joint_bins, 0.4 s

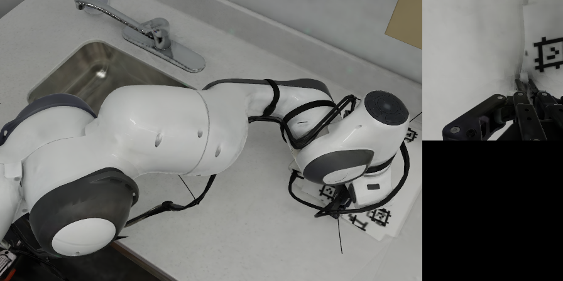R joints -30 45 -12 -77 9 122 55, 576 -465 16, 0 -1 -100, 99 -15 0, 9. Camera 65 -455 926, 48 28 -83, 50 -87 0

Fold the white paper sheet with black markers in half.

128 88 123 75 122 147 119 0
